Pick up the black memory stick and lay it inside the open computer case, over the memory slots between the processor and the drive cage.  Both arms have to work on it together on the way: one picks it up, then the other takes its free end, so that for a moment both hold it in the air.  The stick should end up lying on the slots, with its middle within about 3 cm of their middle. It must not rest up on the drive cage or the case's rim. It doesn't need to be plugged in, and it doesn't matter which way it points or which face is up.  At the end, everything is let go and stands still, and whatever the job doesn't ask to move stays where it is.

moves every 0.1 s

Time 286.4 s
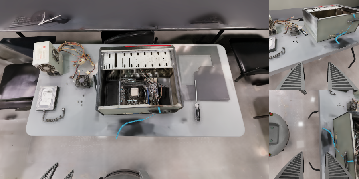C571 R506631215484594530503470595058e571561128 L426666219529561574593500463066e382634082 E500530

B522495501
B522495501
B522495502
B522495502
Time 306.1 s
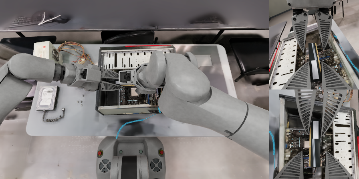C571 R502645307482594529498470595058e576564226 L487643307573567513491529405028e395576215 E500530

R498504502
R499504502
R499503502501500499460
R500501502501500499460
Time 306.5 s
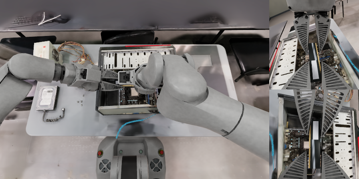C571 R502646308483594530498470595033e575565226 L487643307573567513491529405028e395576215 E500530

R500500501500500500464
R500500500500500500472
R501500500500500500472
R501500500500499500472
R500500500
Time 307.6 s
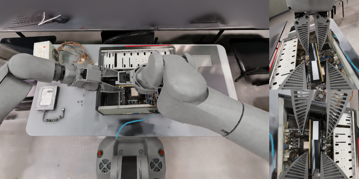C571 R502646308482594530497469595029e575565226 L487643307574566513491529405055e395576215 E500530

L500501500500500500506
hold
hold
hold
L487494498
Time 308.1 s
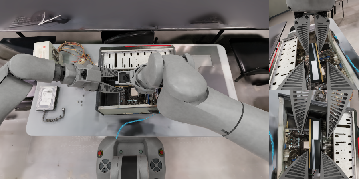C571 R502646308482594530497470595029e575565226 L486643306574567513491529405058e394576215 E500530

L473487495
L470484494500499500500
R502514506 L469486494500495500500
R504528512 L467488493500493500500
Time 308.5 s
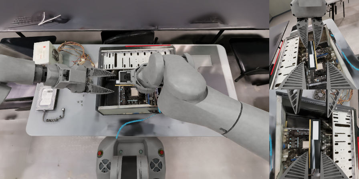C571 R502647309482594530497469595029e575566226 L477638304573566515493529405058e388574210 E500530

R503535512 L466492493500493500500e475487476
R502535511498500500490 L465492493500492500500e476485475
R502536512 L462487496500490501500
R502535511 L465490495500491501500
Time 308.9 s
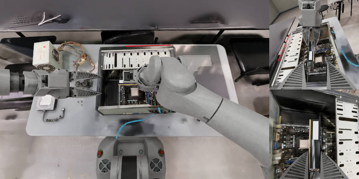C571 R504661315483594529497470595029e571574227 L462633300571566524505529405058e377569198 E500530

R502536510 L480495497500495500500
R502537511498499500490 L493500498
R502535510
R501535510
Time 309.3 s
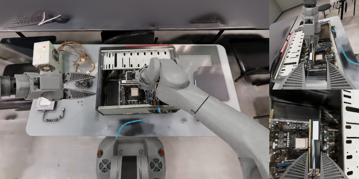C571 R506674321483594528497471596029e566581228 L458633299570567526507530405058e375568195 E500530

R501534509
R500531508
R499522505e484519498
R498518503
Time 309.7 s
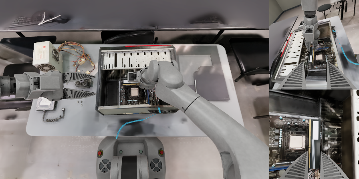C571 R507684325483595528496471596029e560588227 L458633300570566526508529405058e375568195 E500530

R497518501
R497515502
R496512502 Le500494501
R496507500 Le500493501
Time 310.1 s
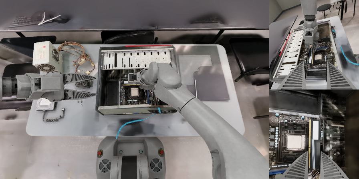C571 R507689326483595527496472596029e556592226 L458633299570567526508529405058e375567195 E500530

R496506500 L499495503
R497506501
R496506500
R496506500
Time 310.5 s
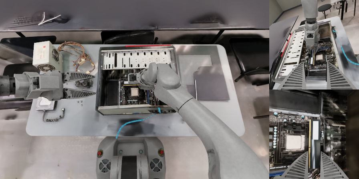C571 R507691326483595527496472596029e554593226 L458633300570566526508529405058e375566195 E500530

R496506501
R496506500
R496505500
R497503500e492503499
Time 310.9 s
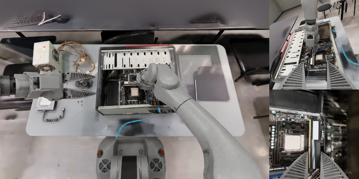C571 R507692327483595527496472596029e552595226 L458633300570566526508529405058e375566195 E500530

R496501499
R497502498
R498501499
hold
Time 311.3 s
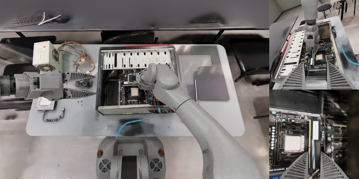C571 R507692327483595527496472596029e552595226 L458633300570566526508529405058e375566195 E500530

hold
hold
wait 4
R500500500499500500514
R500500500499500500513
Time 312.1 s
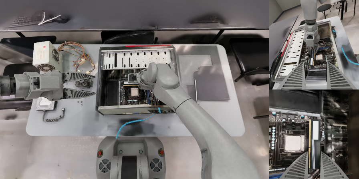C571 R507693326483595527497473596034e551595226 L458633300570566526508529405058e375566195 E500530

R498500500500499500512
hold
hold
hold
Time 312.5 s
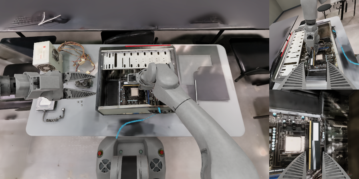C571 R506692326483595526496473596040e551595226 L458633300570566526508529405058e375566195 E500530

hold
R500491497
R500483494
R504465493
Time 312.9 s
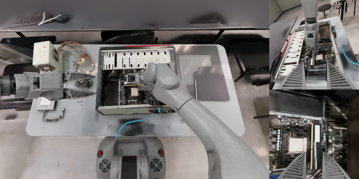C571 R505688324482595526495473596040e556592226 L458633300570566526508529405058e375566195 E500530

R505453490
R506446489
R505445489
R503445489
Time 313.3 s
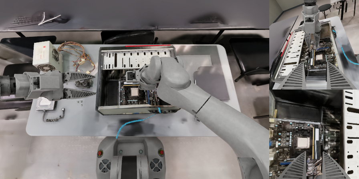C571 R506669318483595526495473596040e568581227 L458633300570566526508529405058e375566195 E500530

R503445488
R503444488
R502444488e514475498
R501465494e508487498
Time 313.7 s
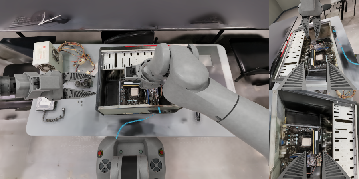C571 R506649313482595526495473596040e573571227 L458633300570566526508529405058e375566195 E500530

R503489500
R503498501
R502498501
R502498501
R502498501
hold
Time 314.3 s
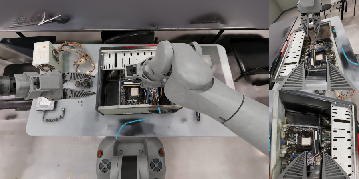C571 R507647313482595526496473596040e574570227 L458633300570566526508529405058e375566195 E500530

hold
hold
hold
hold
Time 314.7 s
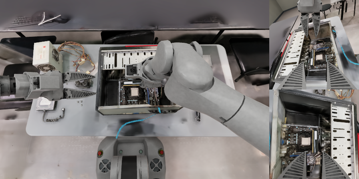C571 R507647313483595526496473596040e574570227 L458633300570566526508529405058e375566195 E500530

hold
hold
hold
hold
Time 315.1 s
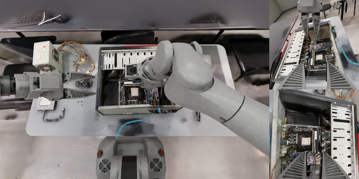C571 R507647313483595526496473596040e574570227 L458633300570566526508529405058e375566195 E500530

hold
hold
hold
hold
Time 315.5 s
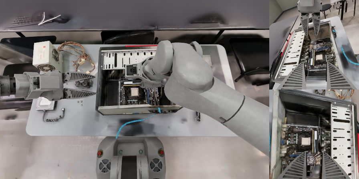C571 R507647313483595526496473596040e574570227 L458633300570566526508529405058e375566195 E500530

done
